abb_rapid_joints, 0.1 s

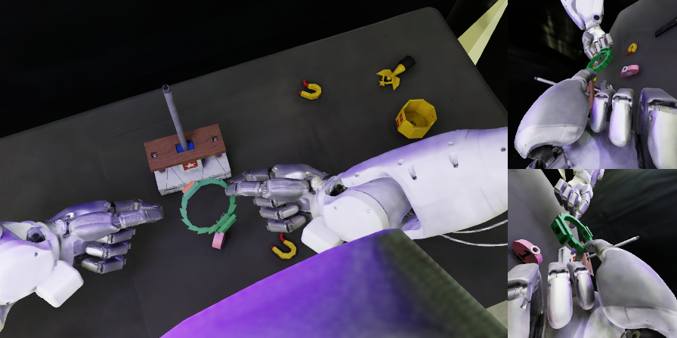R joints 95 -43 -45 106 32 -14 20, 419 -22 134, 30 95 7, -33 4 94, 9, tips -26 -87 195, -22 -101 192, -14 -76 99, 6 -79 90, 22 -88 79. L joints 77 -53 -13 84 1 25 -23, 421 90 131, -31 -95 -7, 34 -4 -94, 20, tips -43 81 195, -39 108 194, -18 73 100, 1 74 93, 22 80 85. Camera 187 29 789, 35 -14 -93, -37 -93 0
T_ROB_R: MoveAbsJ [95.5,-43.0,-44.6,105.8,31.7,-14.3,19.7], vmax, fine, tool0;
T_ROB_R: g_MoveTo 9.2;
T_ROB_R: Set_thumb [-26.1,-87.3,194.7];
T_ROB_R: Set_index [-21.9,-101.3,192.3];
T_ROB_R: Set_middle [-13.6,-76.4,99.5];
T_ROB_R: Set_ring [5.9,-79.0,90.2];
T_ROB_R: Set_little [22.2,-87.8,79.2];
T_ROB_L: MoveAbsJ [76.9,-53.4,-12.6,84.0,1.1,24.6,-22.7], vmax, fine, tool0;
T_ROB_L: g_MoveTo 20.5;
T_ROB_L: Set_thumb [-42.8,81.2,194.7];
T_ROB_L: Set_index [-39.4,108.3,193.6];
T_ROB_L: Set_middle [-18.3,73.3,99.9];
T_ROB_L: Set_ring [1.0,74.2,93.0];
T_ROB_L: Set_little [21.6,80.3,85.3];

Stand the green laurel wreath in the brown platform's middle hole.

T_ROB_R: MoveAbsJ [95.3,-43.1,-44.3,105.8,31.6,-14.5,19.6], vmax, fine, tool0;
T_ROB_R: g_MoveTo 0.0;
T_ROB_L: MoveAbsJ [79.5,-53.0,-16.3,84.4,2.6,24.0,-21.2], vmax, fine, tool0;
T_ROB_L: g_MoveTo 23.1;
T_ROB_L: Set_index [-39.3,108.1,193.5];
T_ROB_L: Set_ring [1.1,74.1,93.1];
